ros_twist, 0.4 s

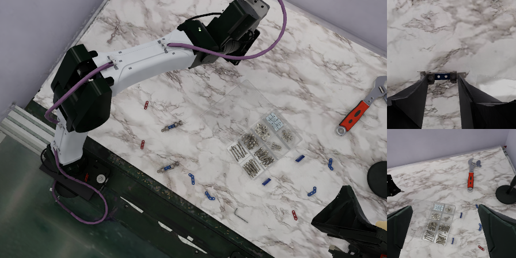R 238 -249 402, 98 -4 -17, -6 -98 -17, 87. L 519 76 99, 69 -16 -71, -20 -98 3, 39. Camera 149 -12 770, 15 10 -98, 52 -85 -1

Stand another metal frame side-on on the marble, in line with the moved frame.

right_twist: {linear: {x: 0.000, y: 0.000, z: 0.000}, angular: {x: 0.00, y: 0.00, z: 0.00}}
right_gripper: {position: 0.087}
left_twist: {linear: {x: 0.059, y: -0.026, z: -0.038}, angular: {x: 0.01, y: 0.01, z: 0.21}}
left_gripper: {position: 0.000}
